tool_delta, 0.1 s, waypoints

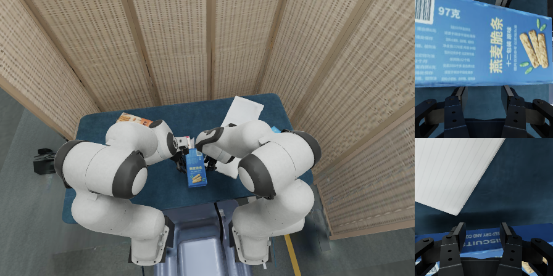R 7 1064 440, -38 91 -16, 13 -12 -98, 42. L -115 1053 421, 32 91 -26, 15 -32 -94, 42. Camera 1135, 1 87 50, 100 -1 0

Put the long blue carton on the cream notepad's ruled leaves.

R535482455497499500501 L570485493497500501501
